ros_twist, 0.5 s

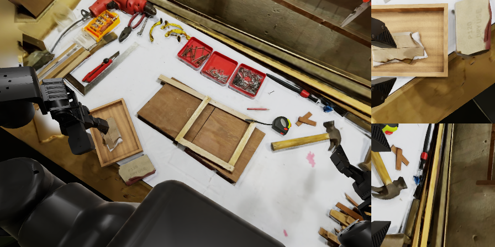R 477 -354 135, 78 19 -59, 23 -97 0, 108. L 126 388 70, -2 0 -100, -80 60 2, 51. Camera 132 38 771, 24 14 -96, 50 -87 0

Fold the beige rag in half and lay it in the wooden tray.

right_twist: {linear: {x: 0.000, y: 0.000, z: 0.000}, angular: {x: 0.00, y: 0.00, z: 0.00}}
right_gripper: {position: 0.108}
left_twist: {linear: {x: 0.002, y: 0.000, z: 0.074}, angular: {x: 0.01, y: 0.00, z: 0.00}}
left_gripper: {position: 0.095}
